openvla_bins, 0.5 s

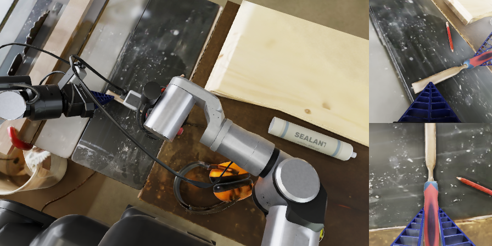R -72 -8 893, -24 6 97, 46 -87 17, 25. L -215 -75 908, 77 -16 62, 54 69 -49, 0. Camera 891, 0 -20 -98

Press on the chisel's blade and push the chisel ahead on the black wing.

128 126 121 127 129 129 141 109 125 78 128 128 128 0
